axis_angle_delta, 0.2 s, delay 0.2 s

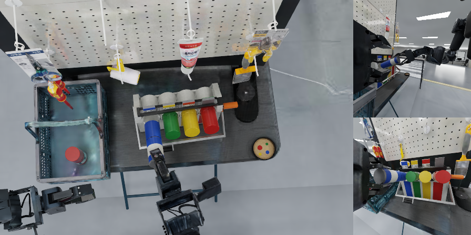R 479 55 239, 85 33 -42, -43 -5 -90, 44. L 393 231 270, 22 -97 -9, -10 6 -99, 63. Camera 280 4 1603, 22 -1 -97, -4 -100 0

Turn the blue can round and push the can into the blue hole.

right position: -4.6 -0.8 1.9; rotation: 0.23 -0.21 0.95 4.9; gripper: 0.0
left position: 0.0 0.0 0.0; gripper: 6.4
